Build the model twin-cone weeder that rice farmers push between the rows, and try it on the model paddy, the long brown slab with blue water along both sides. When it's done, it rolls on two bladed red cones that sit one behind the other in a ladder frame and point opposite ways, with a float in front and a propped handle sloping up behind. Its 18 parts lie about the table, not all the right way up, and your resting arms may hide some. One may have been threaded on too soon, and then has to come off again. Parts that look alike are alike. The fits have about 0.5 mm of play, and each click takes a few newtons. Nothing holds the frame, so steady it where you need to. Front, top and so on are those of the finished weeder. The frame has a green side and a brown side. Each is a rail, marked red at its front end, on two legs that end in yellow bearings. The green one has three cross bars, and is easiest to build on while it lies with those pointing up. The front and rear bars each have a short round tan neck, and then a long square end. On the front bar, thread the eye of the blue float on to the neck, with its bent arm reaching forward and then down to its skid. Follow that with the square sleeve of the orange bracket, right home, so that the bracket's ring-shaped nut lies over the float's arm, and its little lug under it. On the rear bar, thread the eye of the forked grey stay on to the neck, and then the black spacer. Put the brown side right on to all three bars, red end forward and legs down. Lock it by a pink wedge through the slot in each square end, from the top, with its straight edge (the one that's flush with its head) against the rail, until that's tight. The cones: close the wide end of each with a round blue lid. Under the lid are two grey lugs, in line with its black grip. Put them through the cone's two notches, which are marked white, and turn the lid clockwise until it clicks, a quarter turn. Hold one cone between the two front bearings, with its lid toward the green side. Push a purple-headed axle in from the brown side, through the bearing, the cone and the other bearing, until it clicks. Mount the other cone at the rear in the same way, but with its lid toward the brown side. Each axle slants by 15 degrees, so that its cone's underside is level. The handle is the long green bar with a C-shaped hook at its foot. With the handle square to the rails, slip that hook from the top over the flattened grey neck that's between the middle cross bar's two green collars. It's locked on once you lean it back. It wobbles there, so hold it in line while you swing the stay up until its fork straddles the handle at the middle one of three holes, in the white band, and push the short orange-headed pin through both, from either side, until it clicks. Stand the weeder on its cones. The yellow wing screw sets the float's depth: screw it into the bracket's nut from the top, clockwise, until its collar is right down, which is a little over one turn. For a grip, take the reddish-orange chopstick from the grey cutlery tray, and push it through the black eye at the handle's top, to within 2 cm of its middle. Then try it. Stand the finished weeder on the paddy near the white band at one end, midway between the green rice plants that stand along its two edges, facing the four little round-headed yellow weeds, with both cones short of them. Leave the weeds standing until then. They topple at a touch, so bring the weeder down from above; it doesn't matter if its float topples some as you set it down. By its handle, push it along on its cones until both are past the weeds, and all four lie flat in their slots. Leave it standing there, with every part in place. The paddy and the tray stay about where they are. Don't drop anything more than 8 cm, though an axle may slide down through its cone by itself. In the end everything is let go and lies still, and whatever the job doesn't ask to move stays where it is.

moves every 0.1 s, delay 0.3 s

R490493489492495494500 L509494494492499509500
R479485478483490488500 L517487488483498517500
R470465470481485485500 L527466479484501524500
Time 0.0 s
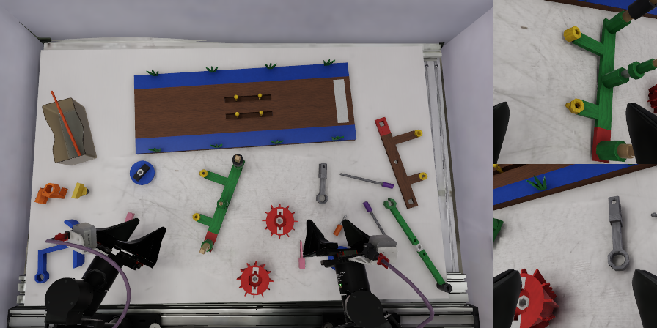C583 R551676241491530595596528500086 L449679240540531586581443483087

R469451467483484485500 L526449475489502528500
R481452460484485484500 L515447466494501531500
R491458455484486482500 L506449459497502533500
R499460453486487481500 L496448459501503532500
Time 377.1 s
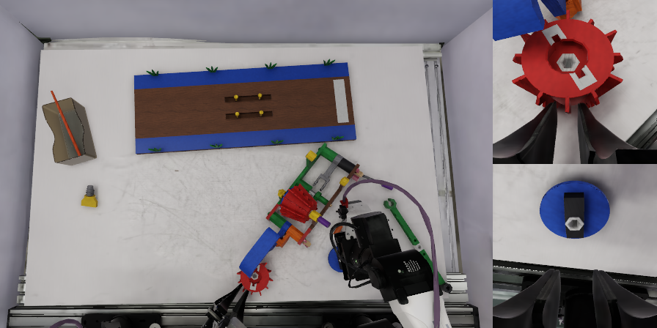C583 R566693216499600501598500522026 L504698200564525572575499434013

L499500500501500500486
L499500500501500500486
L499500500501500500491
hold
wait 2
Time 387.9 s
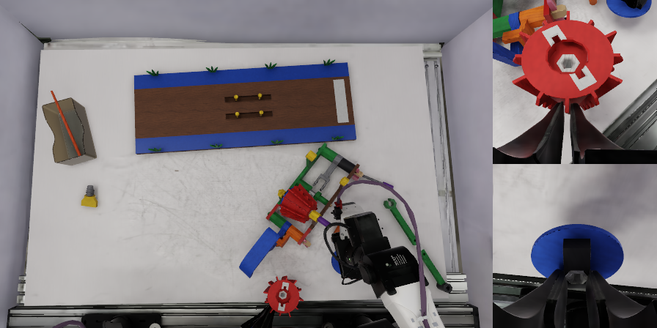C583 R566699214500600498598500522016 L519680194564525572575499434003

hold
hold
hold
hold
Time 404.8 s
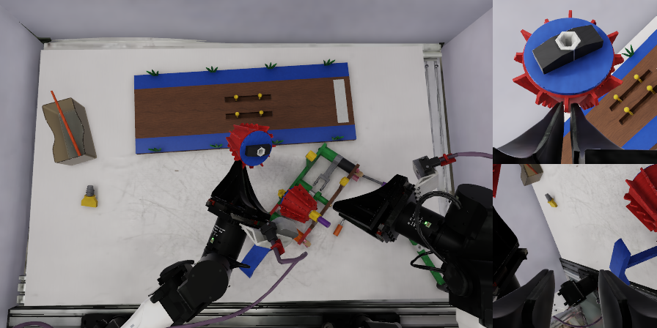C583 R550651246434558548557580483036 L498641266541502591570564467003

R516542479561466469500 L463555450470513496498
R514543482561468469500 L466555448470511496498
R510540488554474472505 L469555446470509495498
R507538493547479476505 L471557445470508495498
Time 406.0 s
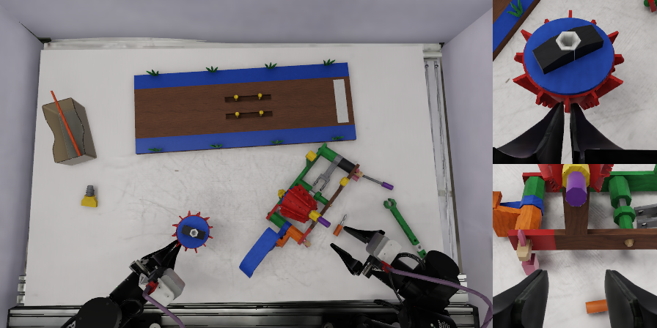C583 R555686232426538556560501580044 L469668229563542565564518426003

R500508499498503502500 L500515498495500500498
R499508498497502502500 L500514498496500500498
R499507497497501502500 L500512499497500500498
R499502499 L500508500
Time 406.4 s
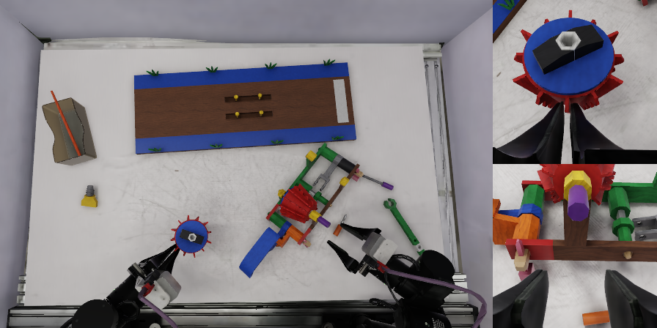C583 R555685234427536558562499579044 L469669227564542564564516425003

L500502501
L501498502
L501496502
L501496502
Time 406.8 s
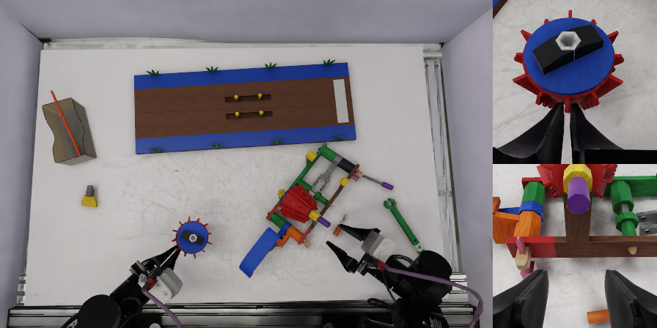C583 R555686234427536558563501578044 L469673226564545562564514424003

L501496502
L501497501
L500498501
hold
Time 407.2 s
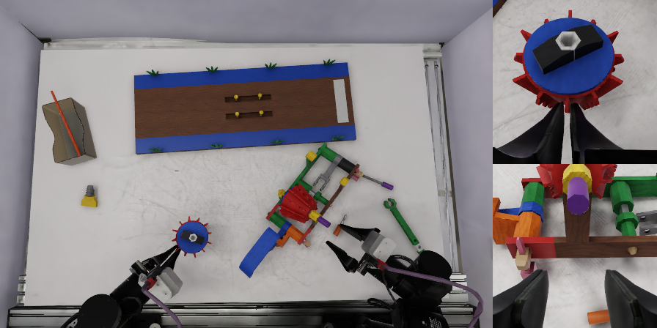C583 R555686234427536558563502578044 L469672227564545562564514424003

hold
hold
R495502510502501500500
R491503521504503500500
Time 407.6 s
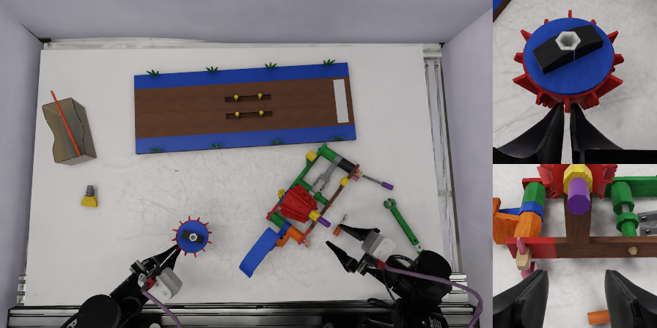C583 R555686234427536558563502578044 L469672227564544563564514424003

R492502521504503500500
R492501523504504500500
R493499522505504500500
R492500518504503501500
R492502515503503501500
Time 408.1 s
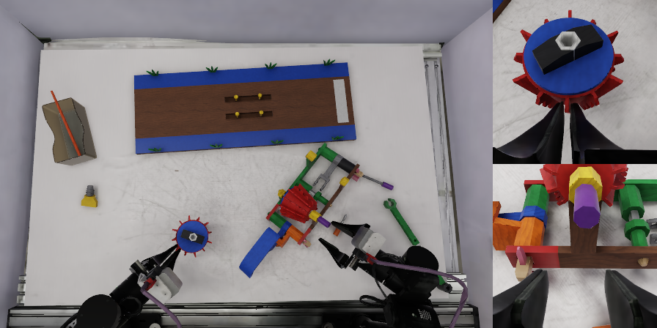C583 R552689236426536557562502579044 L469672227564544563564514424003

R494499515503503501500
R494498515503502500500
R496498513503502500500
R497498511502502500500
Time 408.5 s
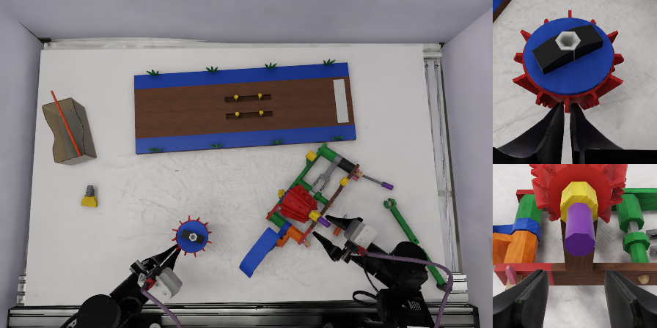C583 R548691239426536557562502578044 L469672227564544563564514424003

R497497510
R495499508501501500500
R495500507
R496500507
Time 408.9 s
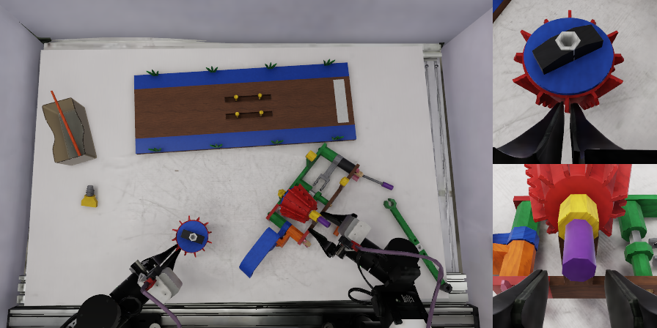C583 R546693241426536557562502579044 L469672227564544563564514424003

R498498507
R500497506
R501497505
R502497505
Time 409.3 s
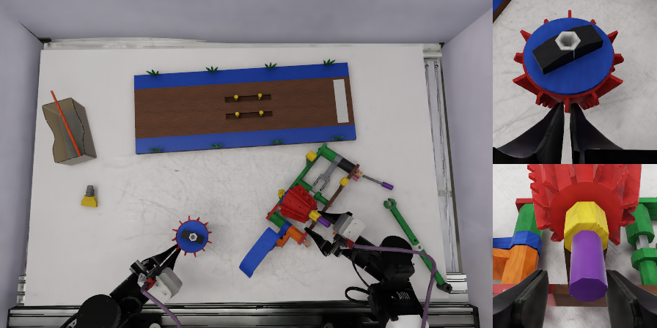C583 R544694241426537556561503579044 L469672227564544563564514424003

R502497505
R501497505
R501497504
R501497503
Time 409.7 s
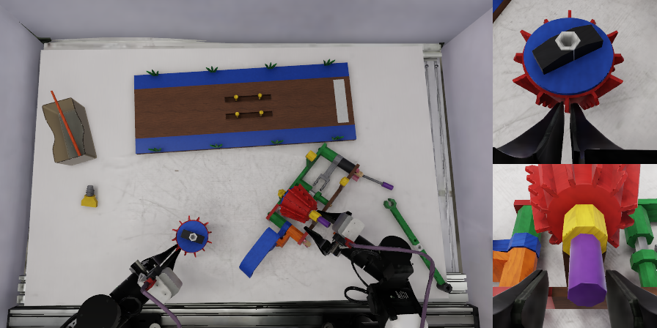C583 R544694242426536557562502579044 L469672227564544563564514424003

R501498502
R501498501
hold
R500499501500499500460
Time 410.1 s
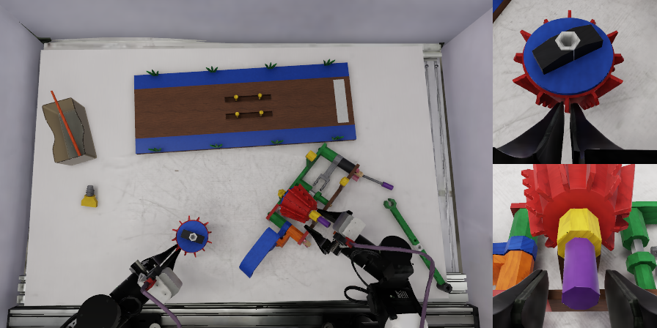C583 R544693242427536558563502578044 L469672227564544563564514424003

R500499501500499500460
R500499501500499500466
R499499500500499500479
R499499500500499500479
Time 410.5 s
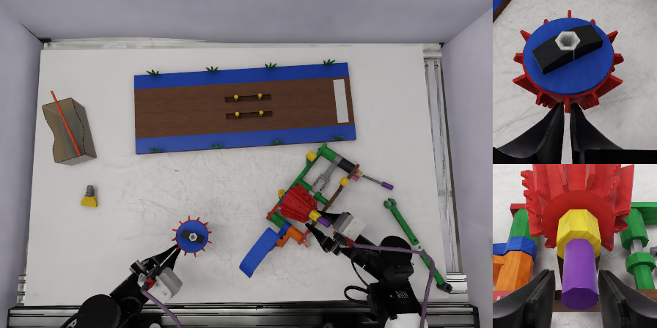C583 R544693243427536558563502578022 L469672227564544563564514424003

R499499500500499500479
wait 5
R500493496497499500490
R500488493494499500490
R500477492494499499490
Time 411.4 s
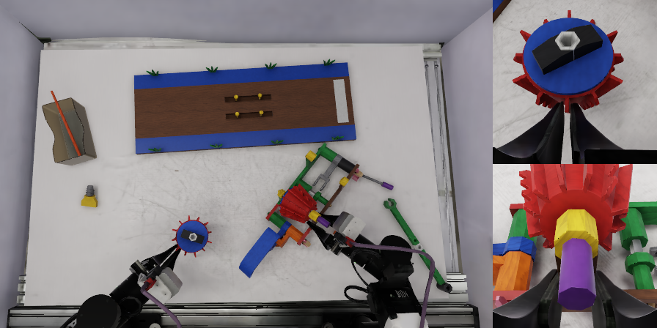C583 R544693243427536558563502578022 L469672227564544563564514424003

R498469490495499500490
R497464490496498498490
R497461492497496496490
R496461493497493490490
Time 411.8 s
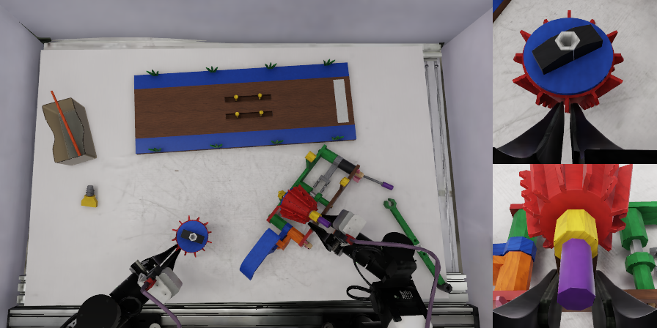C583 R544690241427541554562506578022 L469672227564544563564514424003

R495463491496490485490
R493470489495487481490
R493479488493486479490
R492489486491486477490
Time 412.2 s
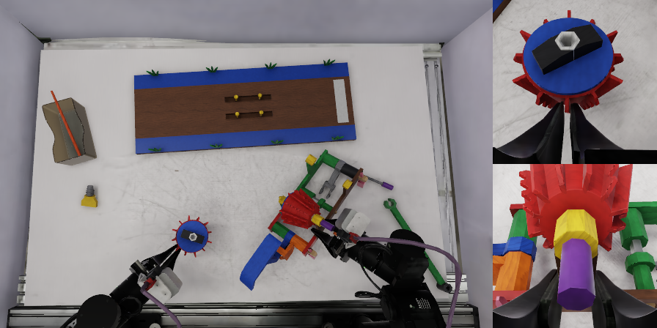C583 R543680239427550547558508581022 L469672227564544563564514424003

R492493485490486475490
R492493486492486475490
R492492488494486475490
R493494489495487475490
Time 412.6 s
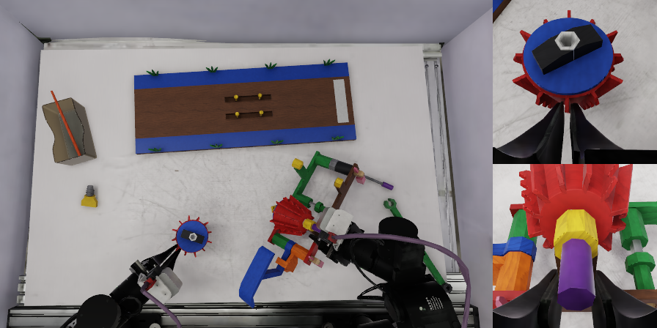C583 R539674235433568530546506588022 L469672227564544563564514424003

R493496489496487474490
R492499489496487474490
R493501489497487473490
R493503488498487473490
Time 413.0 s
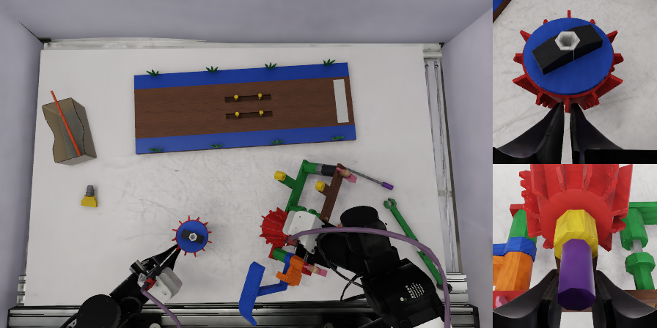C583 R533673232447584513532505595022 L469672227564544563564514424003

R494504488499487473490
R494506488501487473490
R495507489502488472490
R495509488503488472490
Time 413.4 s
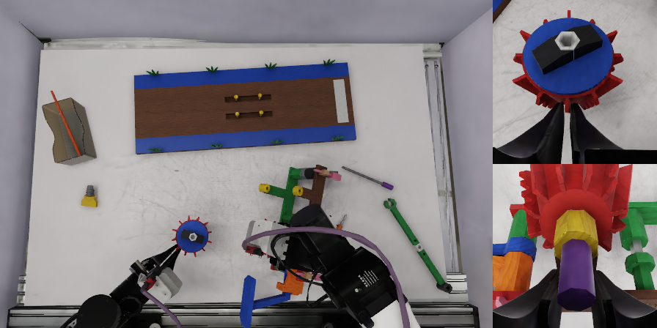C583 R527674227467594501516504599022 L469672227564544563564514424003

R495510488503488471490
R494510489503489475490
R494509489503490477490
R502503494504495484490
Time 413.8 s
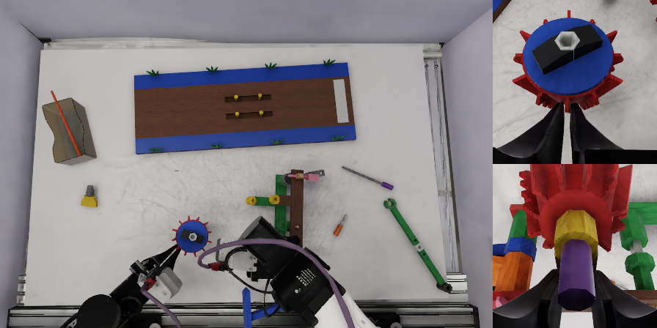C583 R520679223489599497499503600022 L469672227564544563564514424003

R509496498504499488490
R514491501505502492490
R515490503505503493490
R515491503505503493490
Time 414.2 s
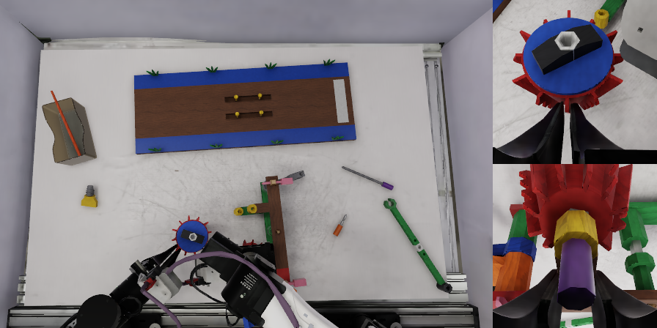C583 R514684219502600496488504599022 L469672227564544563564514424003

R515492502504503494490
R513492502504502495490
R509493501503502496490
R505494501
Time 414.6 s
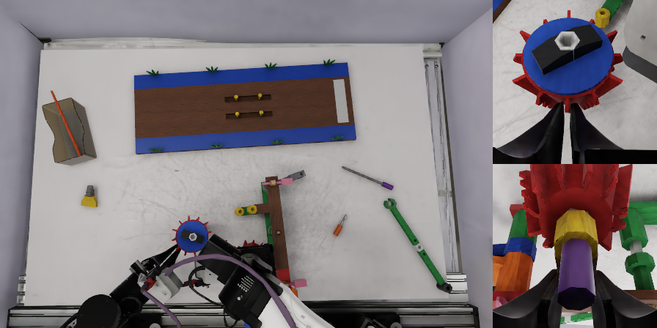C583 R515683219506600498489503599022 L469672227564544563564514424003

R502495500
R501497500
R500498500
R500498500
